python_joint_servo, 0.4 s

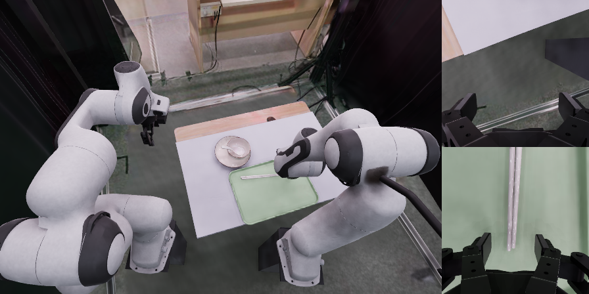R joints 23 2 -18 -167 1 169 -141, 330 -282 56, 0 -1 -100, 98 20 -1, 47. L joints 0 -41 1 -154 -1 111 45, 319 312 318, -4 -2 -100, -100 -2 4, 85. Camera -183 33 1122, 50 2 -86, 7 -100 2
right.servo_j([0.399, 0.039, -0.306, -2.923, 0.011, 2.955, -2.468])
right.gripper.move(0.047)
left.servo_j([0.007, -0.714, 0.009, -2.695, -0.014, 1.943, 0.789])
left.gripper.move(0.085)

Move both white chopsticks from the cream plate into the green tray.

right.servo_j([0.295, -0.415, -0.311, -2.923, -0.213, 2.512, -2.345])
right.gripper.move(0.085)
